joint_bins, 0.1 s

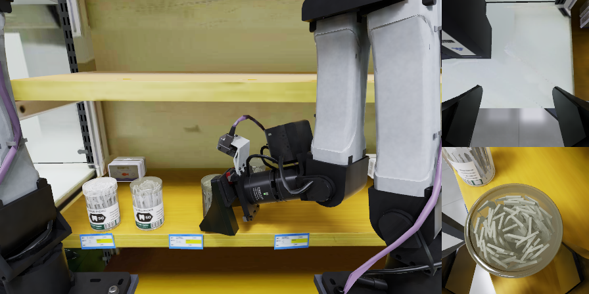R joints 38 101 7 72 -26 -9, 198 18 19, 37 86 -34, 91 -40 -3, 87. L joints 76 88 81 -64 53 66, 189 505 230, 83 0 -56, 0 -100 0, 87. Camera -247 5 298, 95 0 -30, 0 -100 -1

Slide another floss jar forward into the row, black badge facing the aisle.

128 128 128 128 128 128 255 128 128 128 128 128 128 255
